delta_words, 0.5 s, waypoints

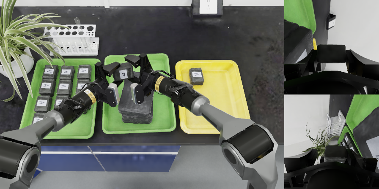R -44 698 481, -74 29 61, 9 94 -34, 71. L -90 706 467, 60 22 77, -9 -93 34, 53. Camera 896, -1 88 48, 100 1 0

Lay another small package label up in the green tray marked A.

R right 35 up 4 near 11 tipright 1 open 1 L left 33 down 3 near 21 tipnear 6 ccw 4 tipright 4 close 41
